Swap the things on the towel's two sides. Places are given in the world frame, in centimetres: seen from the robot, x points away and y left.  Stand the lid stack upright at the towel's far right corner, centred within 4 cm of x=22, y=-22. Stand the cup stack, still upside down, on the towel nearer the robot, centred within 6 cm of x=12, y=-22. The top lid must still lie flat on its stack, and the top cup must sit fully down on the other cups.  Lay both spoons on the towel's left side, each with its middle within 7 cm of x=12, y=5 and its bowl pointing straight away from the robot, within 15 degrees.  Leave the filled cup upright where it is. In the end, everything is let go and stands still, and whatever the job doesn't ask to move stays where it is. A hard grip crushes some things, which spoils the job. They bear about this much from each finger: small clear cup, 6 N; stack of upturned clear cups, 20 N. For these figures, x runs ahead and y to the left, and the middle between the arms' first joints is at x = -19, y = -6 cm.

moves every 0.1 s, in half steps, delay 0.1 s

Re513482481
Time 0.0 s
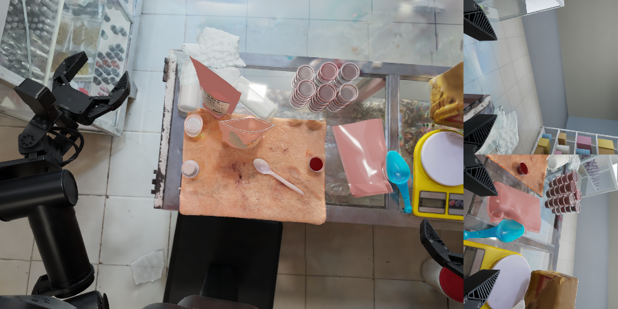C583 R615663243482559579598501522103e564639138 L433660329540527588591503458103e424654189

Re526462461
R500506496e531450454
R499508494e532446456
R498508492e533444458
R498508492e533442462
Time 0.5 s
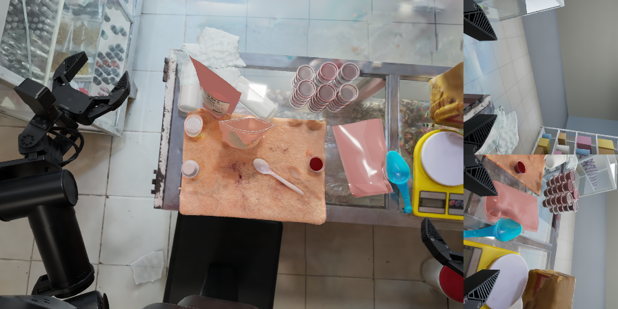C583 R615662243482558580598501522103e569631130 L433660329540527588591503458103e424654189

R500506496e539432461
Re544424463
Re534440473
hold
R500498504
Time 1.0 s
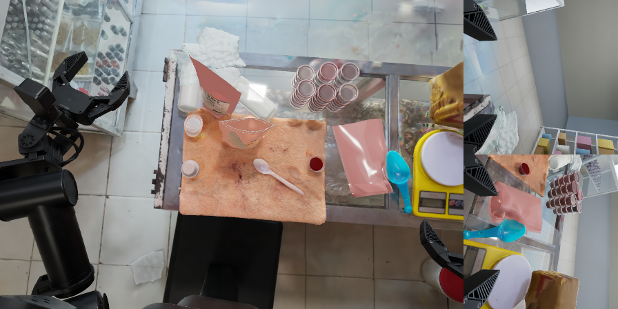C583 R615663242482560578597501523103e575621124 L433660329540527588591503458103e424654189

R500496504
hold
hold
hold
hold
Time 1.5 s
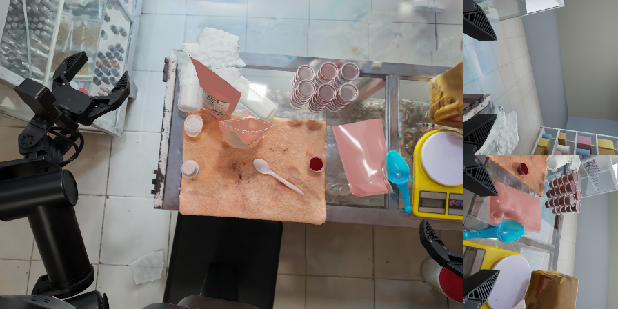C583 R615663243482559579598501522103e576618123 L433660329540527588591503458103e424654189

hold
hold
hold
L516508481495506504460
L530514461490510507460
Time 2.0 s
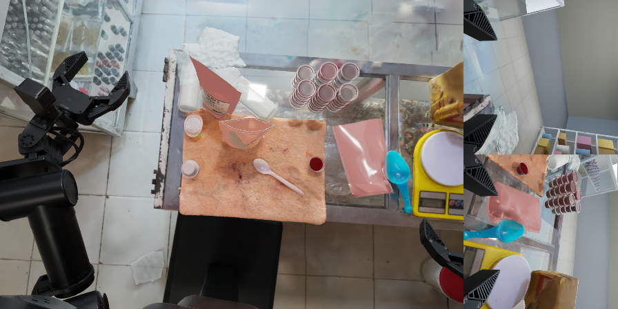C583 R615663243482559579598501522103e577618123 L433660328540528587590503458101e423654189

L547524440484516512464e443474461
L555528429480518514481e429468459
L562534417478522519495
L569534413477524518500
L570534411477526518500
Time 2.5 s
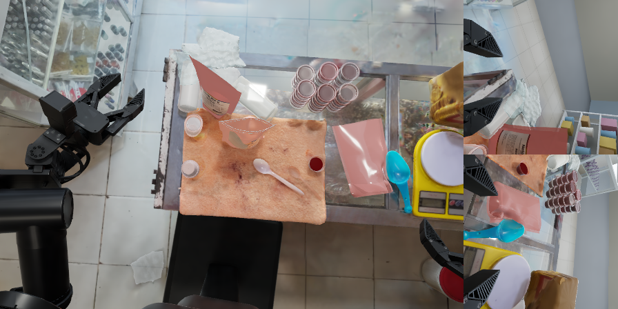C583 R615663243482559579598501522103e577618123 L445666313547545576583505445063e412649181

L569532412477524518500
L569532412477524518500
L571530413479524517500
L562526426483522515500
L554522436484520512500e465490534
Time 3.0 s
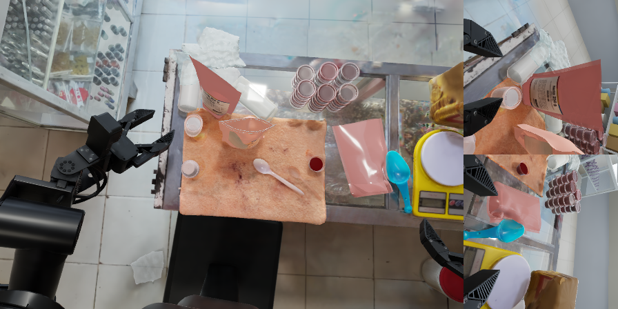C583 R615663243482559579598501522103e577618123 L462675291552566554570504428063e403644181

L528508466493510508500
L512498492
hold
hold
hold
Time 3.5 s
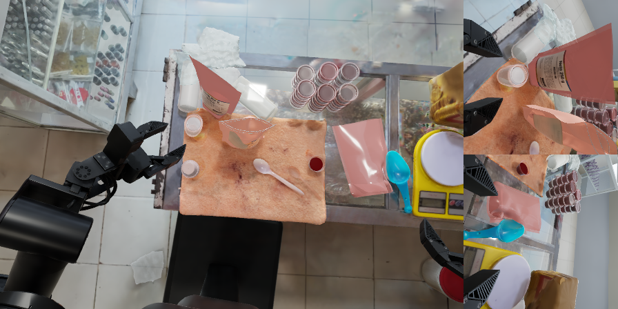C583 R615663243482559579598501522103e577618123 L467677285553570548565503424063e399643185

hold
L511520513
L523538525
L532546529
L532544529
L528538526
L526532523
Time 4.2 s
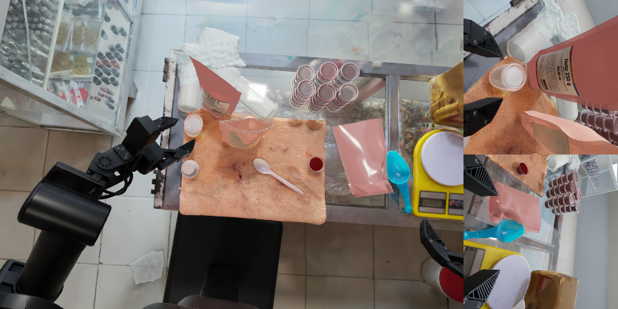C583 R615663243482559579598501522103e577618123 L472687291552571548565503424063e402645189

L522524518
L518518514
L509508509
L504500505
L504498503
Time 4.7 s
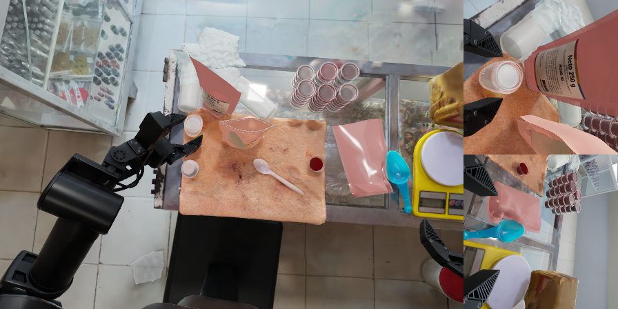C583 R615663243482559579598501522103e577618123 L476692294552571548565503424063e404648192

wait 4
L503500501500500500495
L504500503500500500495
L503500501499500498490
L500500500500500500490
L499500498500500500490
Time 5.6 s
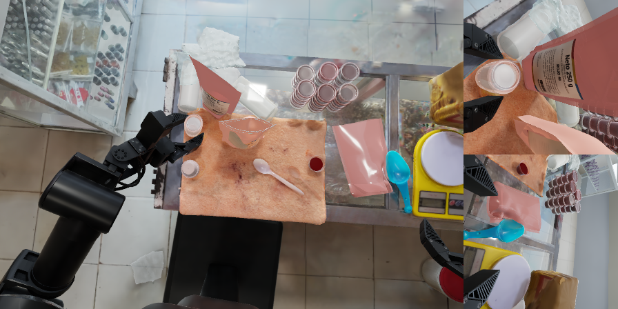C583 R615663243482559579598501522103e577618123 L477691295552570548565503424055e405648193

L499500498500500500490
L498484492500502500490
L498466487500502500490
L508450474500512500490
L519442462500522500495
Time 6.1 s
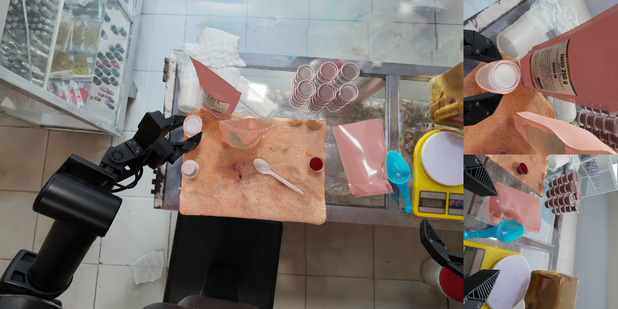C583 R615663243482559579598501522103e577618123 L477687292554571546563503423046e403647193

L528436451501534502495
L534432442503542501495
L539428437503546501505
L541428434503548501500
L542428435504550503500
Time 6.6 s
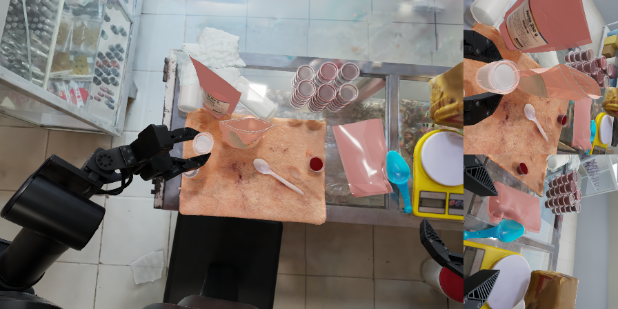C583 R615663243482559579598501522103e577618123 L486671277567570525534501406045e393641203

L544428435504550503500
L560436445503542501500
L579444451504536500500
L601462465504522500500
L613476477505510497500
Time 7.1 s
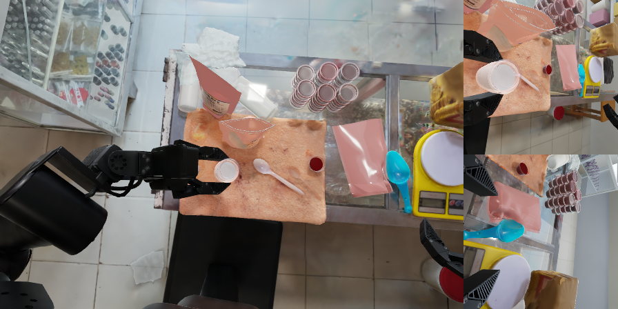C583 R615663243482559579598501522103e577618123 L501658261570571500499501400045e394637224

L623486488505502496500
L620498496501496497500e593502582
L604522519500478500500e582484583
L600536556501458502500e589498557
L602554573501444502500e609528514
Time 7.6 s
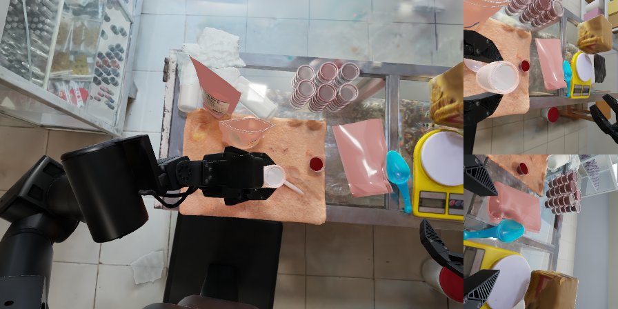C583 R615663243482559579598501522103e577618123 L525659260571570504503503400045e415642240

L602566582498436501500e621546480
L599576581496432502500e621552455
L590582568494438501500e610546447
L574574544493452499500e586530452
L558560537495460498500
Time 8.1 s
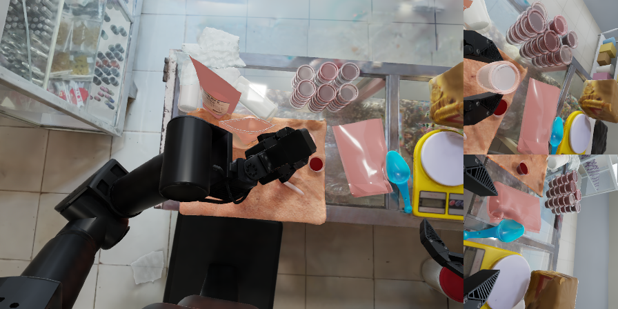C583 R615663243482559579598501522103e577618123 L544673281560570538550505413045e436649237

L545552534497468499500
L542552528496474500500e539500494
L530548521497482499500e520494508
L518544520500488500500
L507538514501494502500
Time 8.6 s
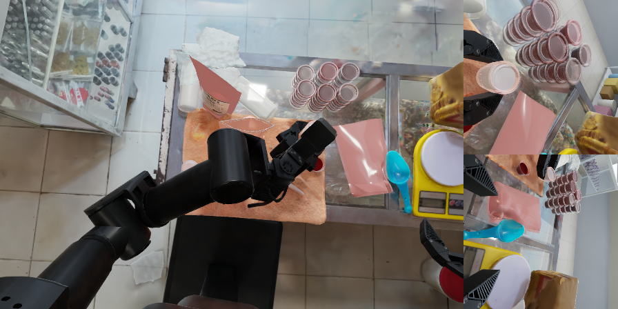C583 R615663243482559579598501522103e577618123 L553686290550570551570502429045e447651233

L505532506
L504516503e491492518
L500506500e491492518
L496500506
hold
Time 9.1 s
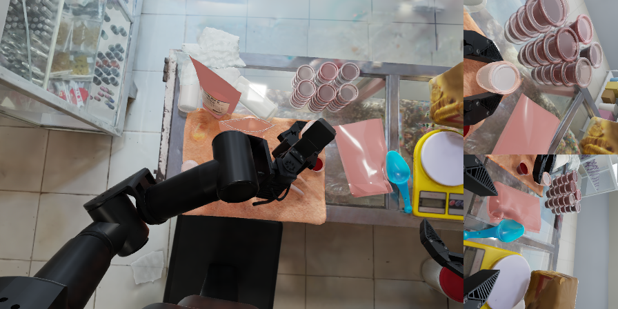C583 R615663243482559579598501522103e577618123 L554691291549570552571503430045e446650235

hold
hold
hold
R500500500500500500460 L498502501500500500518
R500500500500500500460 L500500500500500500518
R500500500500500500460 L500500500500500500514
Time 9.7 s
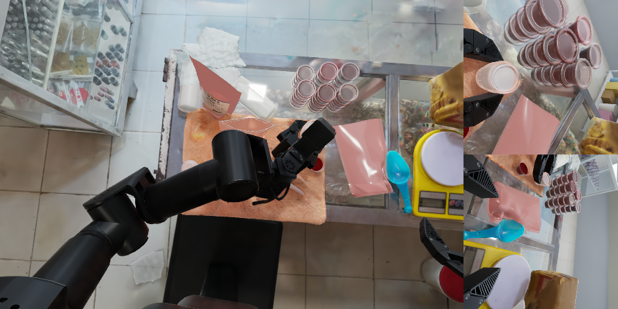C583 R615663243482559579598501522091e577618123 L554691291548570552571503430052e446650235

R500500500500500500460 L500500500500500500505
R500500500500500500460
R500500500500500500465
R500500500500500500478
R500500500500500500490
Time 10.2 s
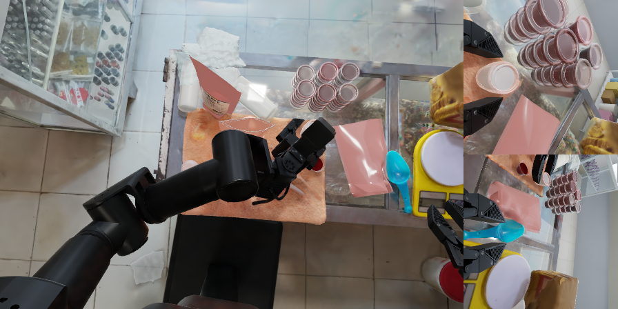C583 R615663243482559579598501522029e577618123 L554691291548570552571503430062e446650235

hold
hold
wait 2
L492484488
L485466478
L475452466
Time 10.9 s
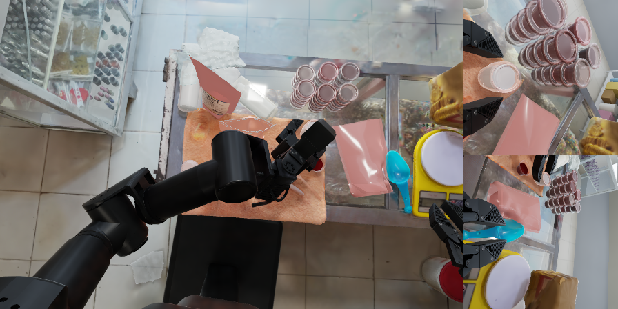C583 R615663243482559579598501522022e577618123 L553689290548571552571503430062e445650234

L463446456501498497500e469508486
L448448438504496494500e446514470
L435454429507494492500
L425464414507494492500
Re505490496 L419470410505494493500
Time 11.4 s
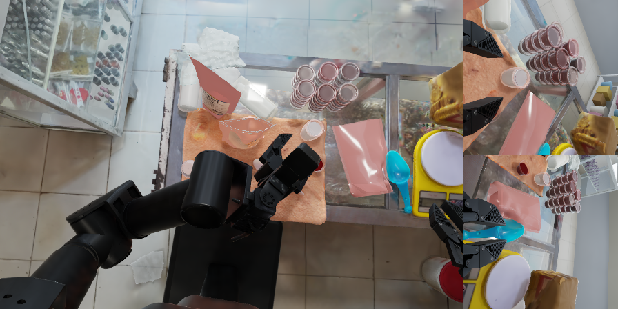C583 R615663243482559579598501522022e577618123 L541675277549566557574503433062e434653227

Re506488495 L403480436505496493500
L390486460505496493500
L377494493504496498500
L376498511502496499500
L373498527
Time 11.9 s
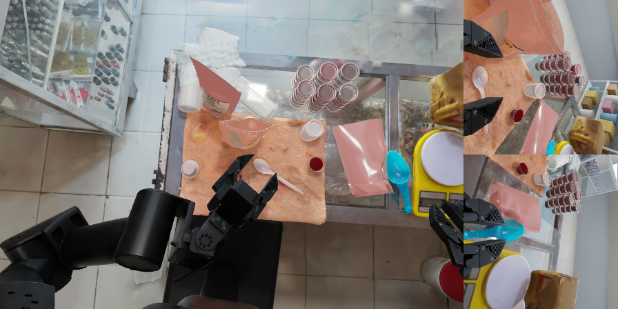C583 R615663243482559579598501522022e578616123 L517669267551559562576501436062e405646215

L372502524503498501500
R471506505491494495500 L372500524504496500500e364358476
R444514509485486492500 L370504520e381332488
R411518514478476486500 L372508515502498504500
R400524513473474484500 L372510515502498504500
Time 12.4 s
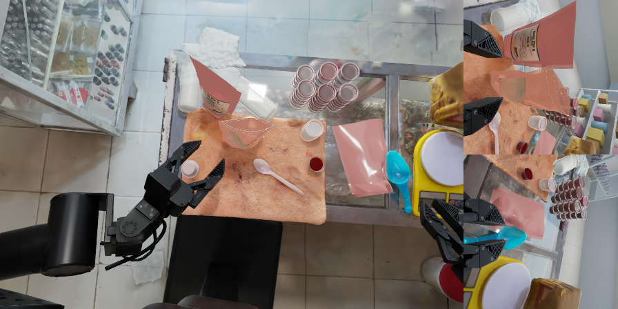C583 R609665244480565573596498527022e582614124 L487665275552554566579500439062e374614214

R381524515470470483500 L375518513500500504500
R377526517467470482500 L378518519500502504500
R374524519467468482500 L380518531501502506500
R373518523470466483500 L384512545504500505500
R377516526472466483500e601556720 L389502560506496499500
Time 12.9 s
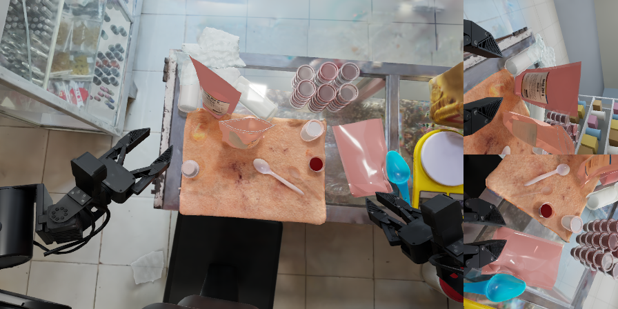C583 R580673246477587544587498549022e603612140 L459665283552551569580499440062e371572232

R383512534474466479500e598500768 L391500564505494497500
R398510533476468478500e574464770 L406498558506496499500
R407512523469466473500e546452780 L421498549504498500500
R445504511474474473500e530450719 L456498528
R483498506481482474500e519450660 L485498510
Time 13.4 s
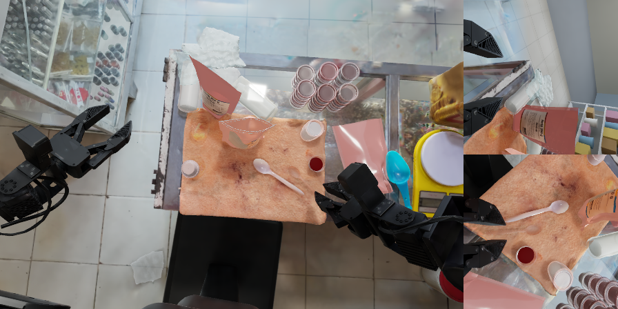C583 R554678250474593526576503565022e617617179 L436665296551547572582500443062e373565233

R512494507489490477500e513454605
R520494510495494485500e506470555
R509496509499498494500
R502498504
hold
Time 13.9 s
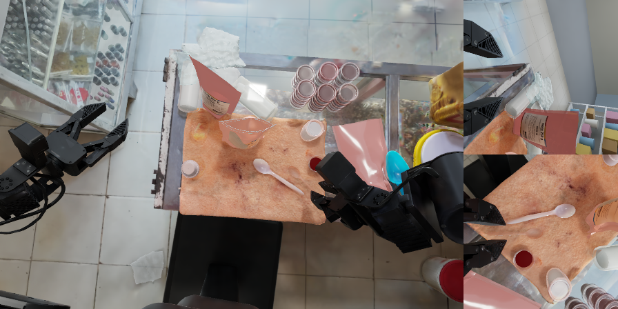C583 R554678251483597518572500570022e619611197 L435665297550547572582500443062e373564233

hold
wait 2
R496526506
R493552512500502500500
R485560505
R484554503e496510497
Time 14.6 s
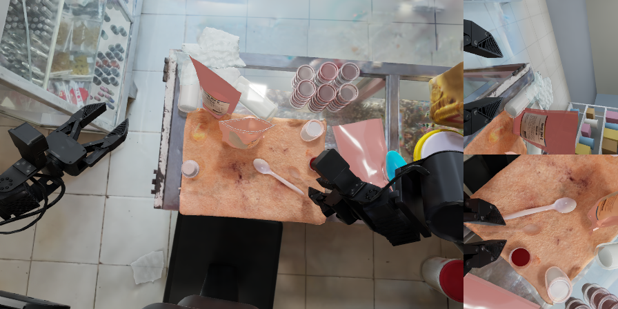C583 R554684254484597519572498569022e617616197 L435665297550547572582500443062e373564233

R487542502e505492502
R496534500
R496518500
R494506496
R496500497
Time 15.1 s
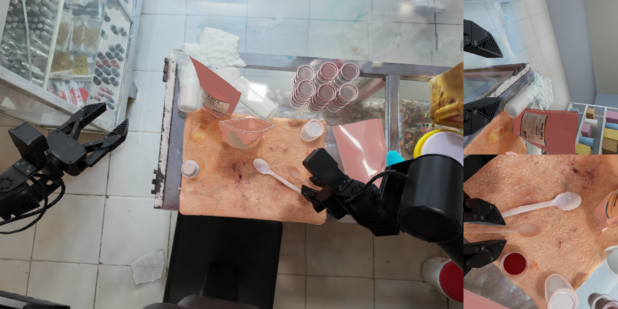C583 R552692255484597518572499569022e616617197 L435665297550547572582500443062e373564233

R496500497
hold
hold
hold
R499502498500502500478
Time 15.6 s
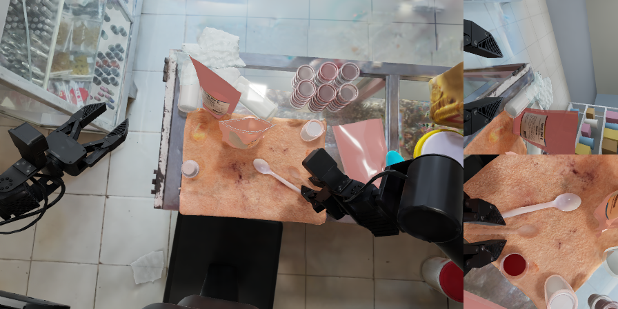C583 R552692254484597518572499569022e616617197 L435665297550547572582500443062e373564233

R499504498500502500478
R499504498500500500485
R500502500500500500495e508486503
R495482498500500500495e510476511
R493464495500500500495
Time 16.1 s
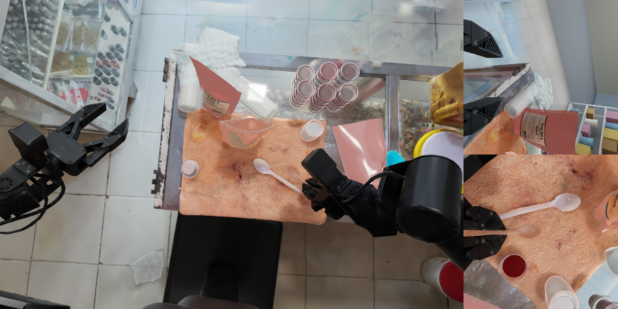C583 R551692254483597518573500569006e617616198 L435665297550547572582500443062e373564233

R477452502
R458448500502504499495
R433450499500506500495e488488559
R418454500503506501495e482490569
R407460505503508501495
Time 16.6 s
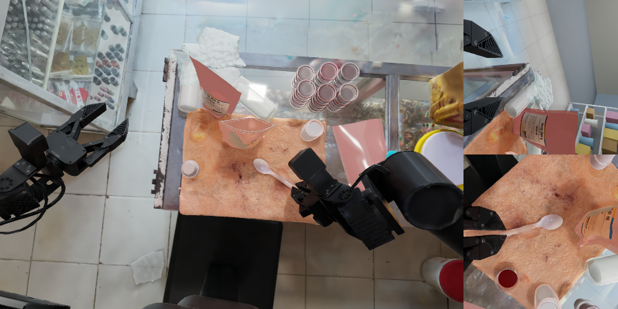C583 R540681252483597518576501565006e615614207 L435665297550547572582500443062e373564233

R394464506501512502495
R391478517499520503494
R390490526499526503494e433520579
R390496530498530505494e429516574
R395498535500530504494
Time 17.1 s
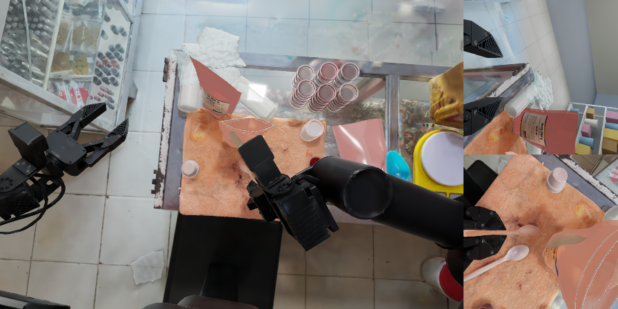C583 R513675256484597521587504549006e601619225 L435665297550547572582500443062e373564233

R397504539499534503494
R396506541497536504494e417488573
R421514553500538504494
R444522563500542504494
R465532557497542504494e456508519
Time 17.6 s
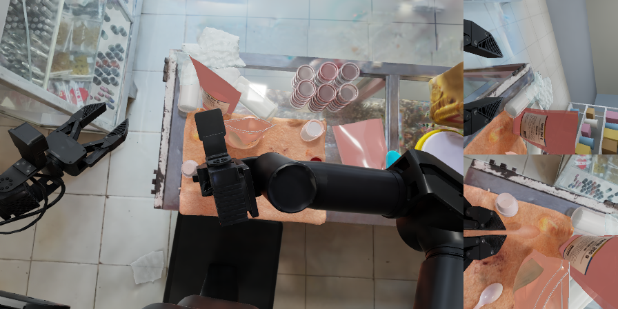C583 R490676269487596525598508518006e583621239 L435665297550547572582500443062e373564233

R478532551497538504494e466500516
R486532549499534503494
R486534544499530503494
R486540531499522503494e477496511
R488542521499516503494e481488516
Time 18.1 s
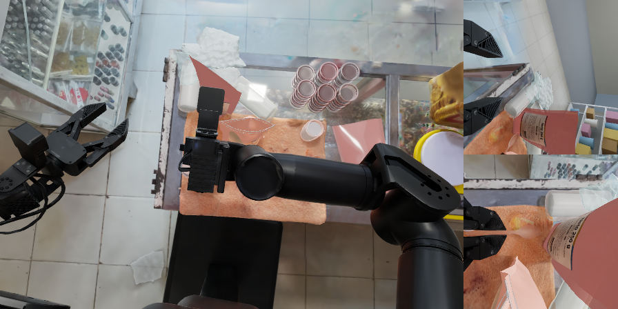C583 R484685281491596526598513486006e573624242 L435665297550547572582500443062e373564233

R496534515499506498494
R497530508
R497516504
R500506500e498492505
Re503492505
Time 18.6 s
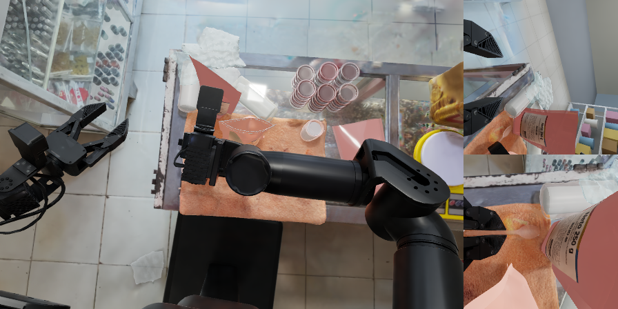C583 R482692284492596526597513482006e570623244 L435665297550547572582500443062e373564233

hold
hold
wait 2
R502498499500500500517
R502500499500500500517
R502500499500500500514
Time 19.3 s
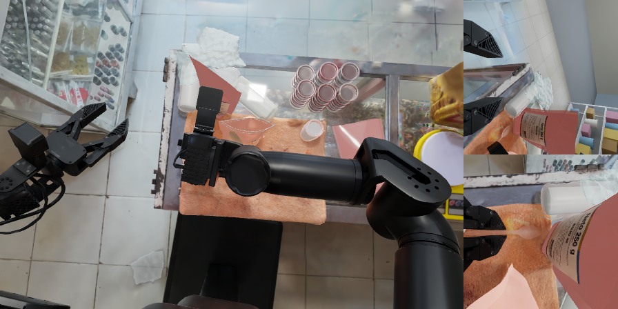C583 R482691284492596526598513482008e570622244 L435665297550547572582500443062e373564233

R501500502500502500505
R500500500
hold
hold
R503484492
R506466486
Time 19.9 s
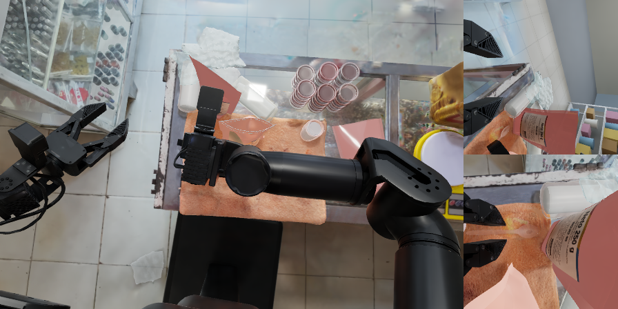C583 R482691283493596526597513481021e571621245 L435665297550547572582500443062e373564233

R512444479501498502500
R517432474503496501500e530454517
R537440467502478499500e556434515
R558450463505460496500
R577468467505456493500
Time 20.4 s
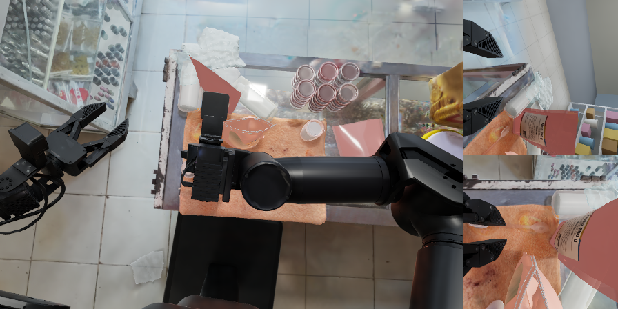C583 R488679275490596525599512493021e580613246 L435665297550547572582500443062e373564233

R578478469504454494500
R583492474504454494500e581426474
R585496479504454494500e574430469
R588500480503454492500
R585502483504456494500
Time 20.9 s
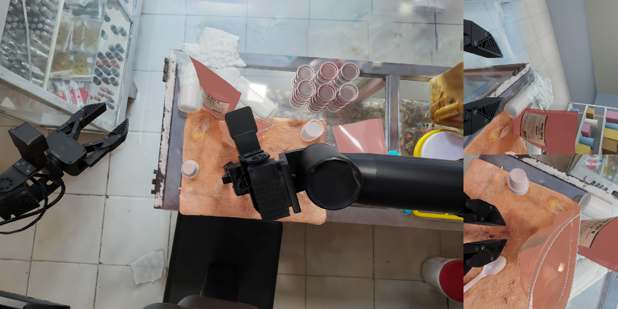C583 R507676266484596521593508536021e600598239 L435665297550547572582500443062e373564233

R584504482504456494500
R585502479504454494500
R583502478504454494500
R583502478504456494500e541490447
R569498482503462496500e536498450
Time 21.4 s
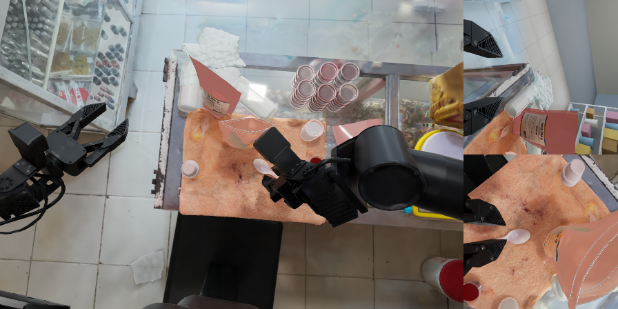C583 R528677260481597516570502572021e612590229 L435665297550547572582500443062e373564233

R557500484503468496500
R531498490502484499500
R509498496
hold
hold
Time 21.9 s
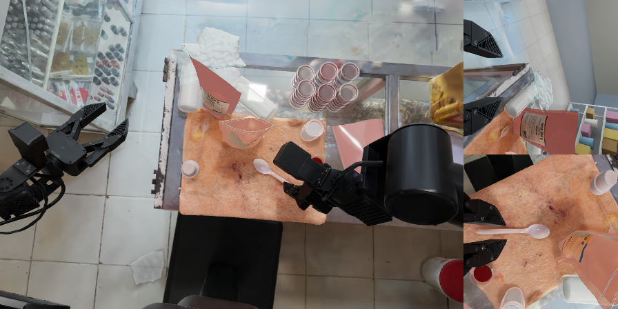C583 R537678257480597514556500583021e617590221 L435665297550547572582500443062e373564233

hold
R493526503
R487554506
R486564498
R487558495
R490546498
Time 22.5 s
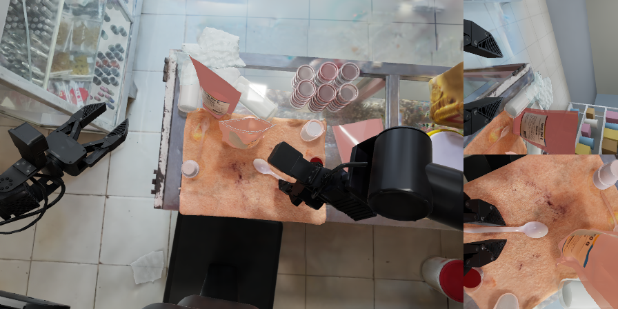C583 R535686259479597515556499583021e615594222 L435665297550547572582500443062e373564233

R492538497
R496520497
R497508495
Re499510498
hold
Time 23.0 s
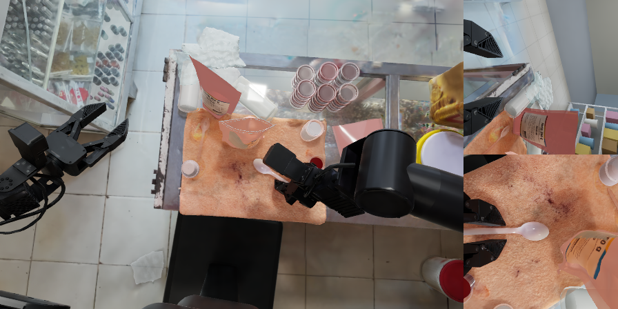C583 R534692259479597514556500583021e614597224 L435665297550547572582500443062e373564233

hold
hold
hold
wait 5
R500502500500502500479
R500502500500502500479
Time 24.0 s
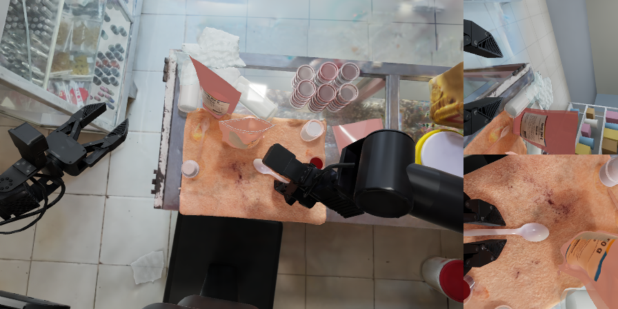C583 R534692259480597514556500583018e613598223 L435665297550547572582500443062e373564233

R499502498500500500486
R499500498500500500492
R494482496500500500492
R488466493500502500492
R471450494502512499492
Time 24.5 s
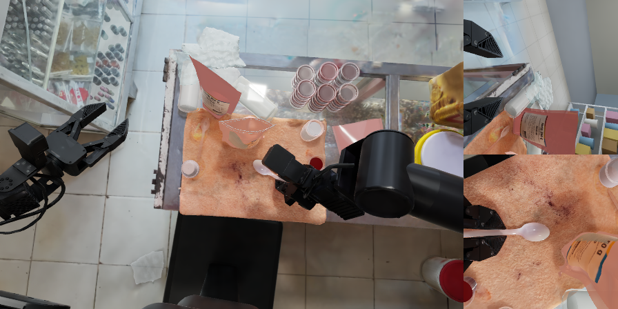C583 R533691258480597513557501582009e613598224 L435665297550547572582500443062e373564233

R458444491500520500492
R440444491501532502492
R432446493503542501492
R426462484501544502492
R425472483499544503492e458542533
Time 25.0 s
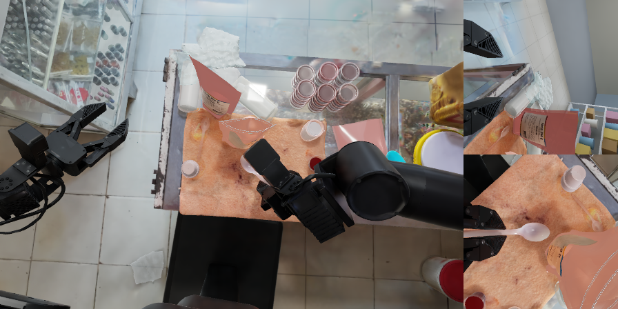C583 R520677256484597520578500562009e608599230 L435665297550547572582500443062e373564233

R425488483496546502492e446552535
R419498488497548504492
R422512491497546504492
R427520491495544504492e422542540
R441530497496542502492e424512545
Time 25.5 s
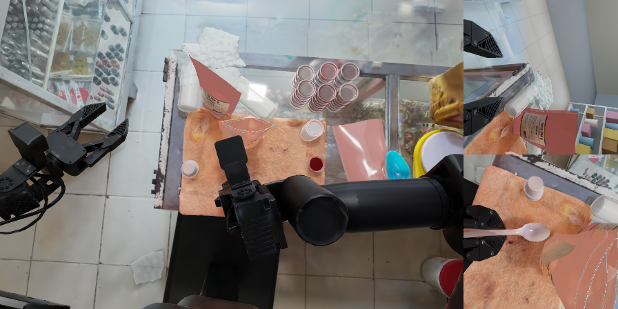C583 R501675255491597525597503523009e593611239 L435665297550547572582500443062e373564233

R455536508499538498492
R468542516499532498492
R475548517499530498492
R485550514499522498492e460508513
R489550510499512498492
